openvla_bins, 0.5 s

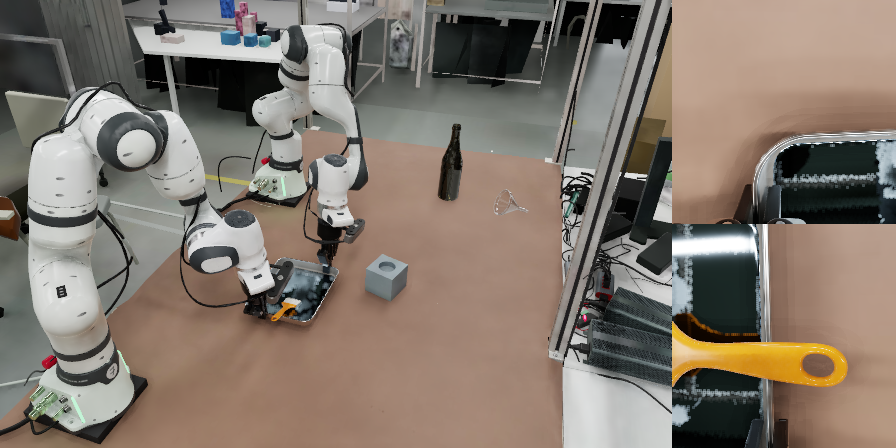R -203 245 1453, 5 74 67, -32 65 -69, 8. L -27 137 1633, -6 91 40, -34 36 -87, 9. Camera 1018, 0 -84 -54

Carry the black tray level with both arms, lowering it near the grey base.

128 93 106 128 128 128 1 128 90 104 128 128 128 1
